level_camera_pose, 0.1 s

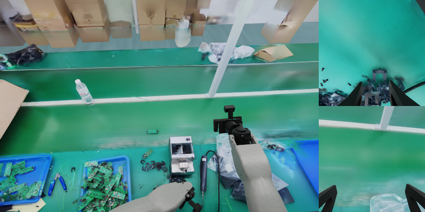R 345 719 441, 5 63 78, 99 -13 4, 89. L 109 941 106, -1 100 -2, -64 -2 -77, 34. Base. Camera 979, 0 80 60, 100 0 0
R586680360505563578599487504089 L527735277499600498436498423034 B500500500

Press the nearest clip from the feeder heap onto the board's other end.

L527735276499600498436498423034
